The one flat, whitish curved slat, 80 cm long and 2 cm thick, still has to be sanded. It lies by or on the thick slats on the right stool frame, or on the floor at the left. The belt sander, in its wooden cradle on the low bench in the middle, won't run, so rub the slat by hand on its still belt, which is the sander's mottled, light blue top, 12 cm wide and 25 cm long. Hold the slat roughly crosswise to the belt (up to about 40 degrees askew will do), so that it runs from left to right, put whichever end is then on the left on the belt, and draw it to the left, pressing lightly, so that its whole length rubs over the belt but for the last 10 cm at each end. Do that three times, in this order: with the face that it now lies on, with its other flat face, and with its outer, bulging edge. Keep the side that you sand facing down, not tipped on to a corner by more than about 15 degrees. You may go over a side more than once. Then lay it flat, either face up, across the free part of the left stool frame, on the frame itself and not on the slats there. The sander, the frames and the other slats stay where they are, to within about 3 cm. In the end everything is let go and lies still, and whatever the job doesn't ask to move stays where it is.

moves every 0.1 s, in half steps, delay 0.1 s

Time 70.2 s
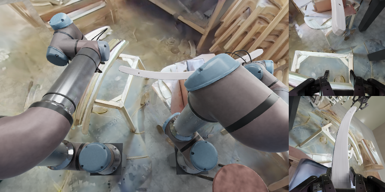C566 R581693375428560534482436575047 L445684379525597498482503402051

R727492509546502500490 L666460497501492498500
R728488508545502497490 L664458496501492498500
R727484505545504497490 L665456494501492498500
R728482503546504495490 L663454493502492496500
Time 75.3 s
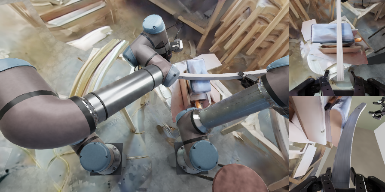C566 R637701379439511579472404492049 L534683374530595501502501400051

L520570497
L517556498
L512538499498500499484
L507522499500500500484
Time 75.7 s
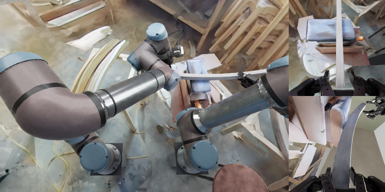C566 R637701379439511578472404492049 L536691373530595501503500400051

L504512500500500500477
L503506499500500500477
L502504501500500500460
L500502500500500500463
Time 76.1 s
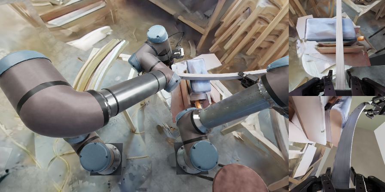C566 R637701379439511579472404492049 L536693373530595500503500400031

L500502500500500500468
L500500500500500500471
L500500500500500500476
L500500500500500500476
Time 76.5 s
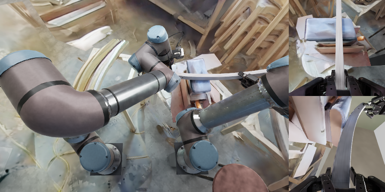C566 R637701379439511579472404492049 L537693373530595500503500400023

R500502500500500500520 L500500500500500500476
R501502498500500500520
R502500492500500500520 L493498501
R506500485500500500520 L488498501
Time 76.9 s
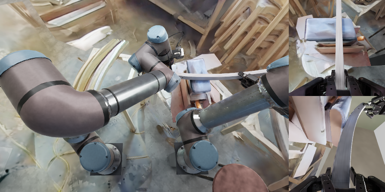C566 R637701379439511579472404492053 L537693373530595500503500400023

R510500469499500502515 L475494500501500503490
R514498458 L463490501500500504490
R519498440 L449486502501500507490
R525496429 L438484505501500510490
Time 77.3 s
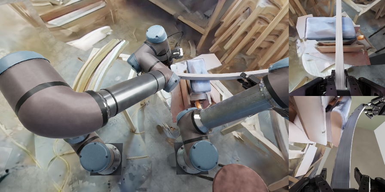C566 R639701375440511579472404492068 L534692373529596500503500400023

R530496416 L433486507501500510490
R533494406 L430490507501500510490
R526492414500492500500 L425484509501500510490
R519492426500486500500 L419480511503502511490
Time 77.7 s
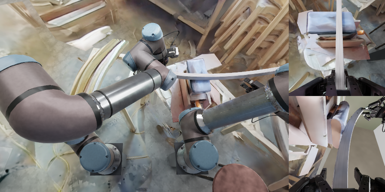C566 R642701365439511579473404492068 L526691374525597501503500400023

R503486445497478501500 L414474512503502511490
R490484456497474501500 L408468514505504512490
R468476471496468500500 L401466515505504512490
R453470481494462499500 L396464516505504512490
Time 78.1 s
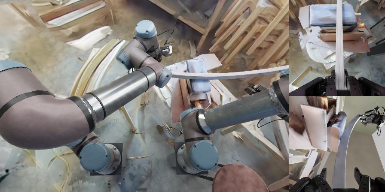C566 R643700358433512573473404491068 L516688375521598502501502400023

R428460495492456498500 L389462515507504513490
R410452506491450495500 L385460515507502513490
R387444520489446494500 L381458510507502513490
R369440531488442493500 L378458507504500514490
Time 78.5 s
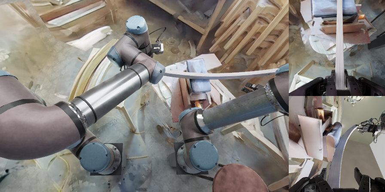C566 R634695358421514559474404489068 L503684377516599504500504400023

R349438543488438493500 L376458501502500513490
R334438551486434492500 L377458497502498513490
R317440560488432493500 L378456495502498513490
R307442566488430493500 L378456495502498513490
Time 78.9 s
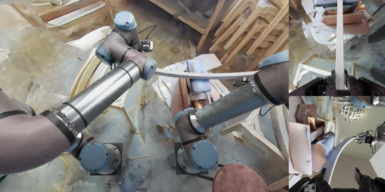C566 R616688364409519536475404487068 L488679377510599505500505400023

R298446570488430493500 L379456493501498512490
R293452574489430494500 L379458493501498512490
R289460574489432496500 L379460491501498512490
R286470575489432499500 L382462491501498512490
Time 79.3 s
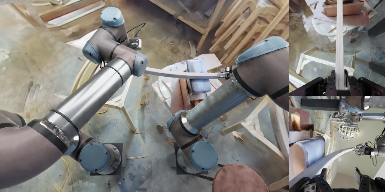C566 R592683373403522507477404485068 L474675376505600505500505400023

R284482574490434501500 L380464490500498509490
R284494574491434504500 L379466491500498509490
R284508571491436509500 L378468490501498507490
R285520570490436510500 L376470490501498507490
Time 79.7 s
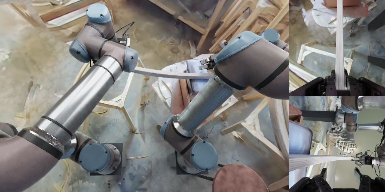C566 R567681382404522480482403483068 L460671375501600505501505400023

R287532566491438513500 L375472491501498507490
R290540564491438513500 L373474490501498507490
R297548556491440516500 L373478490501498507490
R303554552490442518500 L373480490501498507490
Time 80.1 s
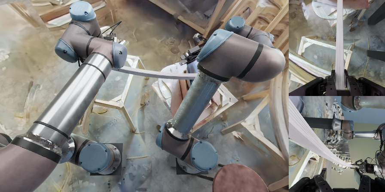C566 R542685391412516455491402483068 L445668374498600505502505400023

R314560545490446518500 L371484489502498505490
R322562538492448519500 L371486489
R333564530492450519500 L371490489500498504490
R343564524492452519500 L372494492
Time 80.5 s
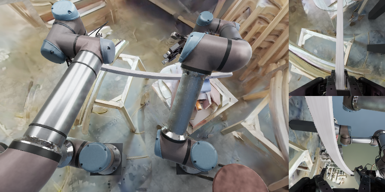C566 R520692396423508436502401485068 L430667373496600505502505400023

R357560516493454517500 L372498492
R370556509493456517500 L371502494500500504490
R386550500494458515500 L371506494
R399544493493460512500 L371508494
